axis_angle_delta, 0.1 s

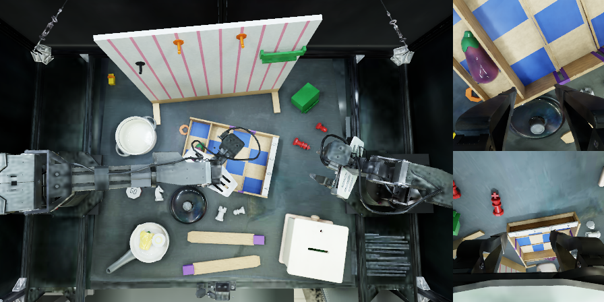R 55 -265 132, 15 54 -83, -92 37 8, 59. L 30 33 88, 3 -5 -100, -63 -77 2, 41. Camera 15 -2 855, 11 -1 -99, 0 -100 1

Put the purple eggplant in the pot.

right position: 0.0 0.0 0.0
left position: 3.0 2.2 -0.8; rotation: 0.13 0.09 0.99 11.0; gripper: 4.1
